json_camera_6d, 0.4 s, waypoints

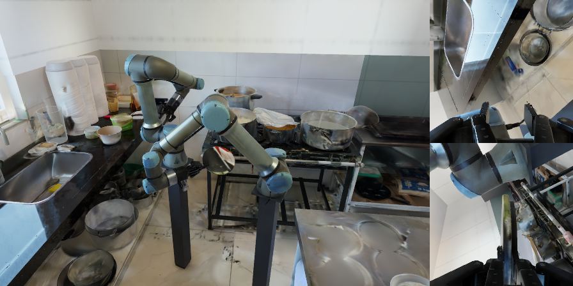R -50 115 1468, 87 -28 41, -18 59 78, 11. L -356 -143 1881, -51 82 -26, 56 55 62, 48. Camera 947, 0 -89 -45
{"right": {"position": [-0.050, 0.115, 1.468], "rotation": [0.466, 0.753, -0.464, -0.179, 0.594, 0.784], "gripper": 0.011}, "left": {"position": [-0.356, -0.143, 1.881], "rotation": [-0.653, -0.170, 0.738, 0.559, 0.549, 0.621], "gripper": 0.048}}

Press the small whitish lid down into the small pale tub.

{"right": {"position": [-0.108, 0.061, 1.540], "rotation": [0.602, 0.379, -0.703, -0.008, 0.883, 0.469], "gripper": 0.000}, "left": {"position": [-0.236, -0.127, 1.824], "rotation": [-0.701, -0.186, 0.688, 0.487, 0.581, 0.653], "gripper": 0.048}}
